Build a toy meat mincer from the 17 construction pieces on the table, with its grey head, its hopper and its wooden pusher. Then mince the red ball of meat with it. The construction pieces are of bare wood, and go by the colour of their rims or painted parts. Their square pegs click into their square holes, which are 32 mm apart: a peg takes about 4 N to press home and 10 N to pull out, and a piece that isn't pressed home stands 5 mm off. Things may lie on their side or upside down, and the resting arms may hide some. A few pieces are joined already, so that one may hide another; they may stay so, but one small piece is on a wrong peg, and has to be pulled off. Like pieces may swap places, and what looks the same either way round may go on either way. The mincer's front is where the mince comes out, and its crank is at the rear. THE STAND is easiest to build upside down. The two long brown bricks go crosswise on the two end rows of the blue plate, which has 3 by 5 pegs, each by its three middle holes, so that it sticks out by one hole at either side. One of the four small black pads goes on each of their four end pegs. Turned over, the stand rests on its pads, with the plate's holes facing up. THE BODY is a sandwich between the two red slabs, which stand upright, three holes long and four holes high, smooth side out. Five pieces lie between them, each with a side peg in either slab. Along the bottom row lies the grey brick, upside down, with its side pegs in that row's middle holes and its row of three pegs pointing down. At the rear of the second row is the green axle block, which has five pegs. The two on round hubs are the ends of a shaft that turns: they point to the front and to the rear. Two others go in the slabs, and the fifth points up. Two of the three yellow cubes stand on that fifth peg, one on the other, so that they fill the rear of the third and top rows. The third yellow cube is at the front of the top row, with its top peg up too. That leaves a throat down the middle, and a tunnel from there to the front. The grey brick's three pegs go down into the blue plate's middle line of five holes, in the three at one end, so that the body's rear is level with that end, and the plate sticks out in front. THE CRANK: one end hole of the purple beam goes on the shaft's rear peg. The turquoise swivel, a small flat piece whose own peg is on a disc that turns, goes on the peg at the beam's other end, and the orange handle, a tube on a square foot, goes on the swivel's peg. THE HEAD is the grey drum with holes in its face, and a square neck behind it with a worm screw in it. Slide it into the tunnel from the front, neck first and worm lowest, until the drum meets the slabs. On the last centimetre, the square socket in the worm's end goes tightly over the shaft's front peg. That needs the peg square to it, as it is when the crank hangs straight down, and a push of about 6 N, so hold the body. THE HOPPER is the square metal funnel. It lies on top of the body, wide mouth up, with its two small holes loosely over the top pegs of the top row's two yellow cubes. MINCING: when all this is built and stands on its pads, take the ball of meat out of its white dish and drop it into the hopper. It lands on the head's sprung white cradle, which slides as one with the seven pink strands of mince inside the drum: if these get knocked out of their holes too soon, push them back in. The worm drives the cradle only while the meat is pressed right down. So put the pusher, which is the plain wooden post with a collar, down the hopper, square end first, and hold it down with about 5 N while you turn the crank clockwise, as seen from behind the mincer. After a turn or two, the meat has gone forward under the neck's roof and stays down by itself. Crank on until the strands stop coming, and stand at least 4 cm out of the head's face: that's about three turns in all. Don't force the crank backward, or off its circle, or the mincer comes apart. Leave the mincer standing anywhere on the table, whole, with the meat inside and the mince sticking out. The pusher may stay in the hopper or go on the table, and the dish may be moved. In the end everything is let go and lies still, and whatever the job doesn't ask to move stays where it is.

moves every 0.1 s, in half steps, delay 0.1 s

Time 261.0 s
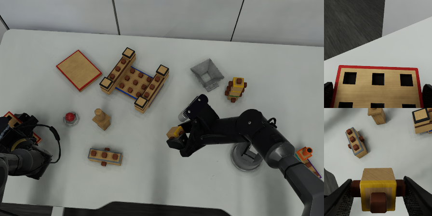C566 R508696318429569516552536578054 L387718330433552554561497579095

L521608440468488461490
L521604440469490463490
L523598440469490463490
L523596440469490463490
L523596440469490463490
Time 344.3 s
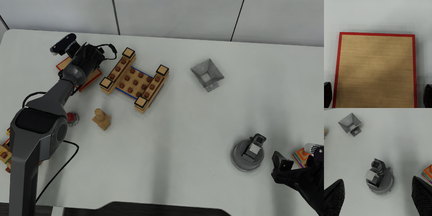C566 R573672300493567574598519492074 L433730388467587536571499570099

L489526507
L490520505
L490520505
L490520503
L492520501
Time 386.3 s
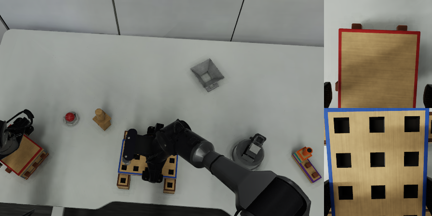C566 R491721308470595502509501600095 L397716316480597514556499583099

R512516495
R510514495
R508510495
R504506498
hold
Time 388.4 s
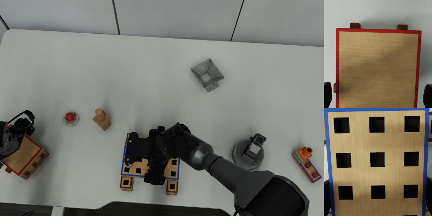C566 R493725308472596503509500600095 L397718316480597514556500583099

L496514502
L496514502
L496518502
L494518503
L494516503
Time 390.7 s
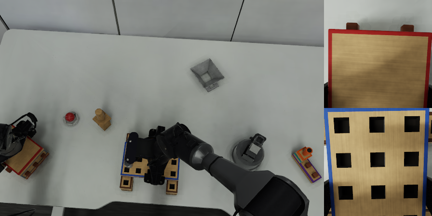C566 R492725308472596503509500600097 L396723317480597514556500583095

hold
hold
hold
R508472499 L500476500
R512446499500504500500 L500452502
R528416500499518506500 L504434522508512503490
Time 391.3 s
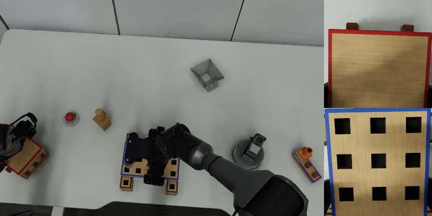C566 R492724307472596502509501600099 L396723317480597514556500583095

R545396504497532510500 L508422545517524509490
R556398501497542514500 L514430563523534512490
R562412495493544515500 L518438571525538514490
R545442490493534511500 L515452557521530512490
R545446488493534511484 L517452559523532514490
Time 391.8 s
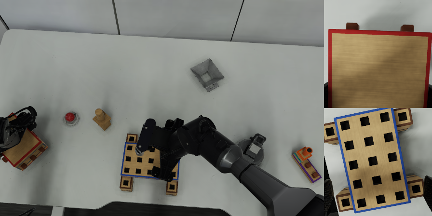C566 R500706308465593508529503596099 L398714323480595522568497574095

R549442484493536513484 L520448565525534514490
R541452484493530511492 L517450557523530512490
R545448482493532513500 L522446562525532514490
R550446477491536515500 L528440566527534516490
R540458480493530511500 L523446556523528512490
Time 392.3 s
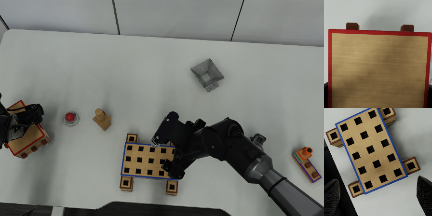C566 R509694306459590514550509586084 L402710331479591535581496558095

R542456476493534513500 L529440560525532512490
R548452472491536515500 L534436563527536514490
R557446465490544519500 L544430568531542515490
R559444461490546521500 L551424572536544517490
R558450455490546523500 L554422569536544517490
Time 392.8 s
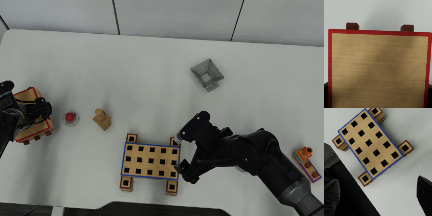C566 R517684302455587521567518572084 L408705338482586547591497541095

R556454453490544523500 L558420567536544517490
R554460449488544525500 L562420563536546517490
R552464447488544525500 L568418560536546517490
R529488463490538523500 L571416556536546517490
R508512481492534521500 L573414552536544517490
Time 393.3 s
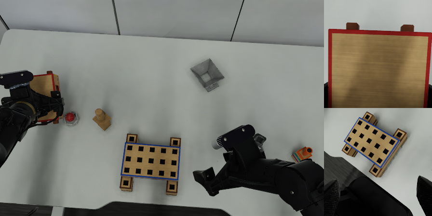C566 R528675293449580531581533548084 L418699347490577563599502513095

R499516494493522513500 L554426541529532511490
R498508502499512508500 L553428535529530509490
R498498502502504504500 L551432532529528507490
L555432529529530509490
L542436524525522506490
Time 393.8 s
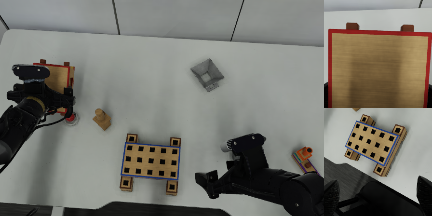C566 R529677292448578534584540537084 L428693353499569572599510492095

L538440521522520504490
L536442519520518504490
L538442519522518504490
L538440517522516502490
L536440517522516500490
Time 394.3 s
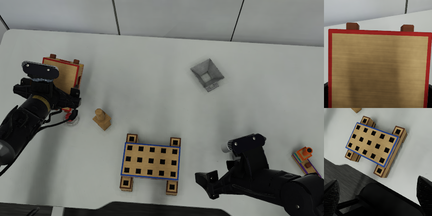C566 R529677292447577535584540537084 L433691354503566575597515483095

L534442517520514500490
L533444515520514500490
L531446513518512498490
L525446514518510498490
L521448514516508497490
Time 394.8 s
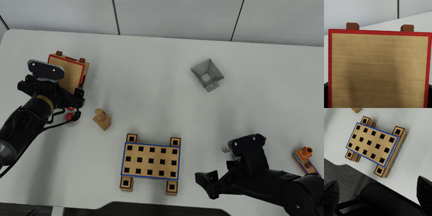C566 R529677292447577535584540537084 L436690354506564576596517478095

L517450515516508497490
L517450513516506497490
L517448513516506497490
L515450513516504495490
L513456513514504495490
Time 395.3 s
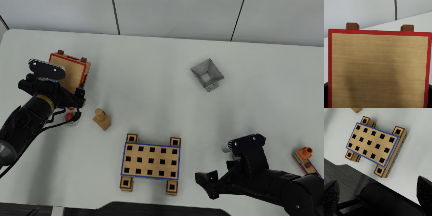C566 R529677292447577535584540537084 L436688355507563577595518476095

L511470509510504497490
L506486503
hold
hold
L522496500505512508490
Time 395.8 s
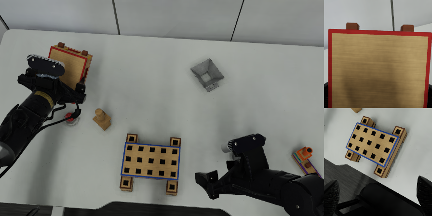C566 R529677292447577535584540537084 L438684356510559580595518475095

L546488500509524513490
L565474504519530510490
L567460508524532504490
L572466502525534508490
L576478493521538514490
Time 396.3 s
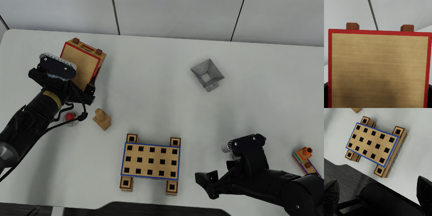C566 R529677292447577535584540537084 L449678357522550584589525462095

L581488483520540520490
L582494479518542521490
L584498472518542521490
L586502468518542519490
L585506462518542517490
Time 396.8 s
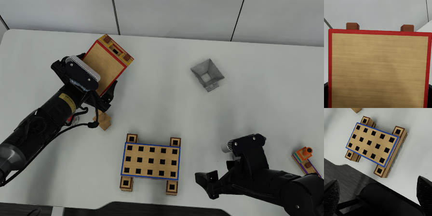C566 R529677292447577535584540537084 L465674354539542582573541445095

L585510460518542517490
L556516471511530511490
L555518469511530511490
L561520462511532511490
L549522468509526511490
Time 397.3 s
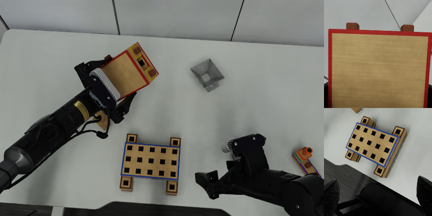C566 R529677292447577535584540537084 L480673347557535574552554434095

L555522459509528511490
L558524455511532511490
L547524462507526509490
L550526455509530509490
L554528449511532509490
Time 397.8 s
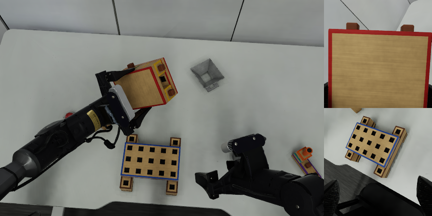C566 R529677292447577535584540537084 L490673339568532566537562431095

L546528456509528507490
L550528447509530507490
L551530441509532507490
L542530448507528507490
L543532442509530507490
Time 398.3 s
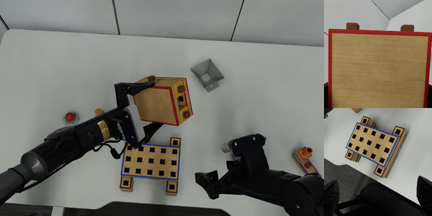C566 R529677292447577535584540537084 L501675328581530551518570431095

L545532436509532507490
L537530443507528507490
L537532439507530505490
L533532439507528505490
L531532439506528503490
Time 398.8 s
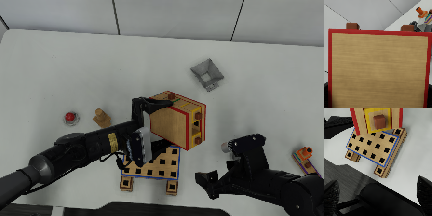C566 R529677292447577535584540537084 L508677318588528538504576435095

L520528456502518504490
L515526465502516504490
L513526467500514504490
L511528467500514504490
L509526469500512502490
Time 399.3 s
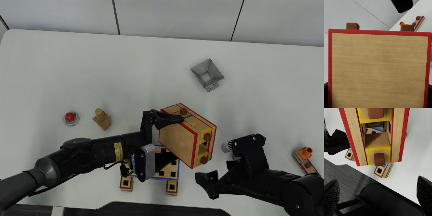C566 R529677292447577535584540537084 L513679310592527527494579439095

L508526473498510502490
L506524477498508502490
L506524479496508502490
L506524479496508504490
L506524479496508504490
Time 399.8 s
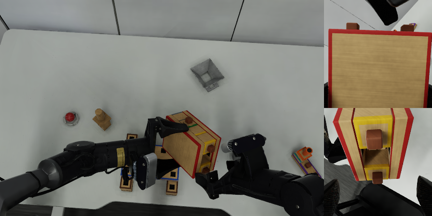C566 R529677292447577535584540537084 L515680306594527521490581442095

L503522486496506504490
L501520490
L497518494
L498518496
L498518496
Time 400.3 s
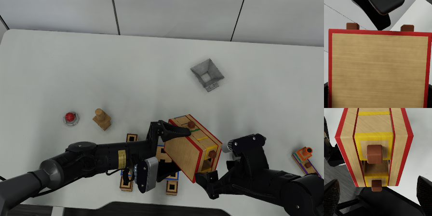C566 R529677292447577535584540537084 L515681304594527518488581443095

L498518498
L498516498
L498510500
L498506500
hold
hold
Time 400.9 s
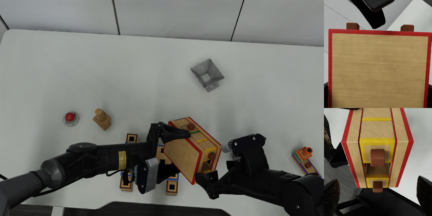C566 R529677292447577535584540537084 L515683303594529518487580441095

hold
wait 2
R493508509
R484514520
R486514519
R484518522
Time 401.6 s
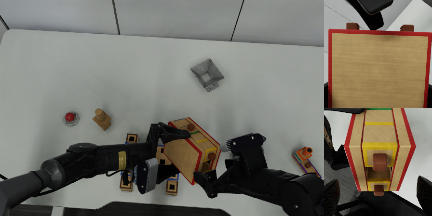C566 R527678294447577536584540537084 L515683303594529518487580441095

R484520522496502500500
R484518520
R487514515
R489512513
R489512513
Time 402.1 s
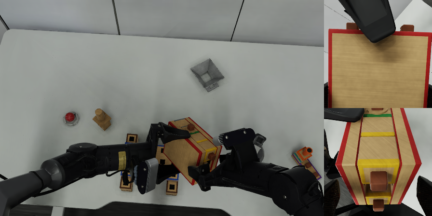C566 R525680297447577536584541537084 L515683303594529518487580441095

R487512515
R487512515
R487512515
R491508513
R493504511
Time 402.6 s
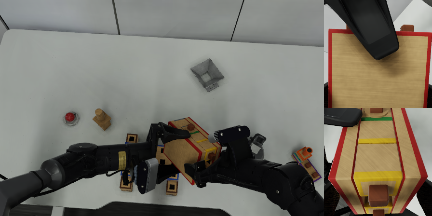C566 R523682298447577535584541536084 L515683303594529518487580441095

R497502506
R497502506
R496500504
R496500504502498502460
R498500504502498502460
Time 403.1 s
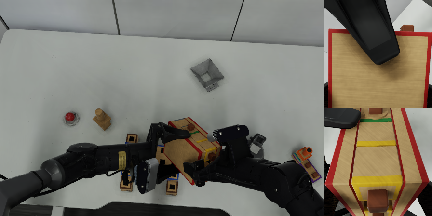C566 R523683299447577535584541536077 L515683303594529518487580441095

R498500504502500500460
R500500502500500500460
R500500502500500500460
R500500502500500500460
hold
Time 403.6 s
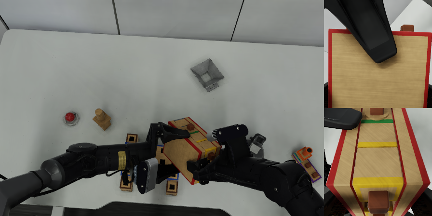C566 R523683299447577535584541536063 L515683303594529518487580441095

hold
hold
hold
L502498500500500498514
L502498500500500498505
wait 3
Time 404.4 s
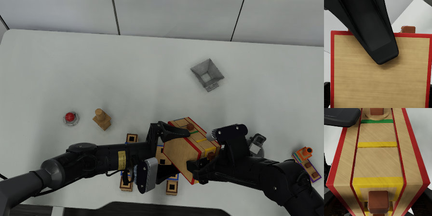C566 R523683299447577535584541536063 L515683303594528518487580441099

hold
L478492498502498500500
L454482498
L443468519504488500500
L442462545508478501500
R504504496 L447460561510470501500
L448474569509466507500
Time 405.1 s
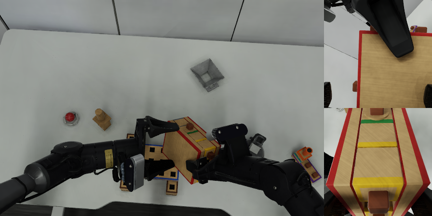C566 R522683299446577534583542536063 L508675306594523523494582443100

L444482575507462509500
R500496502 L446486573505462510500
R500496502 L440488572503462510500
R498496502 L434488572501460510500
R500496502 L436492566501462510500
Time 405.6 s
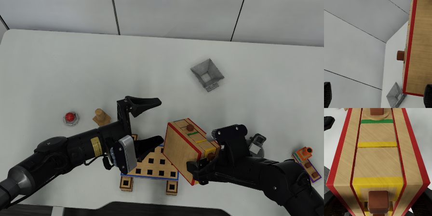C566 R523683299447578534584541536063 L499667319586521546507585448100

R494496505494510505490 L429494564499460508500
R491496507487518509490 L423494563497460508500
R489494509483520510490 L427496557499462508500
R487492511481522512490 L422496553497462508500
R483492510479522512490 L416496554495460508500
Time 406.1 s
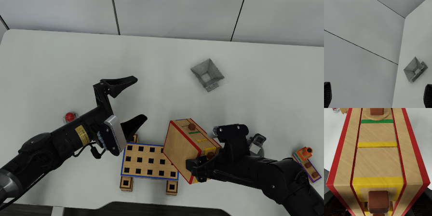C566 R522683300447578534585547525063 L487662330574520564520585451100

R484492505479520510490 L422496547495462508500
R482494504477522510490 L416498544493460507500
R482494504477524510490 L409498542493460507500
R484494505479520510490 L415502538493462509500
R484496505479522510490 L410502532491462507500
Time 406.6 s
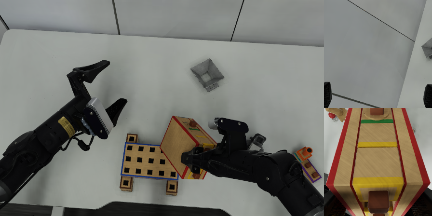C566 R520683301447579531584554504063 L473657338557521579530584456100

R484496505477522508490 L404502529490460505500
R484496505479520508490 L410504524490462505500
R484496503477520508490 L409500518490462503500
R484496503477522508490 L405496514490462501500
R484496503479520508490 L411496510492464501500
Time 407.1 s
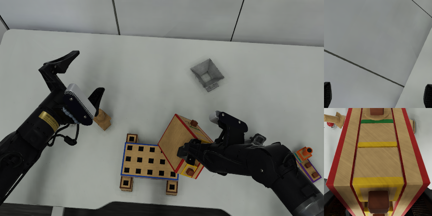C566 R518683303448581528581557485063 L460654342541523588541582460100

R482496504477524508490 L412514506486464505500
R480496506473528508490 L414534502479464510500
R480498504471530511490 L403532497478460506500
R482498504471530509490 L395520491480458502500
R486498501476522506490 L409510490486464499500
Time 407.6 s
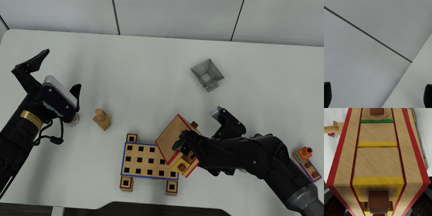C566 R515683304448582525572557461063 L445654342521529593550579464100

R484498501476522506490 L410514482484464499500
R484498501474524506490 L408518476482462500500
R486500501478520506490 L418520477482468502500
R484500501476522506490 L417524469480466498500
R482500502474524506490 L414526461480464496500
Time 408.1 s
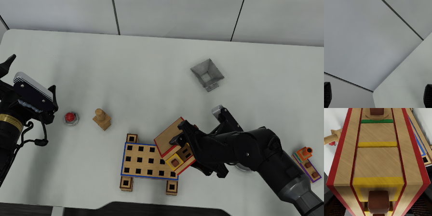C566 R513684305449583521561552440063 L429654339501535594562573472100

R484498499478520504490 L427526464480470498500
R484500499476522504490 L426530458480468496500
R484500499474524504490 L423534451477466494500
R486500499478520504490 L436532455480470496500
R486502497476522504490 L437538445475468494500
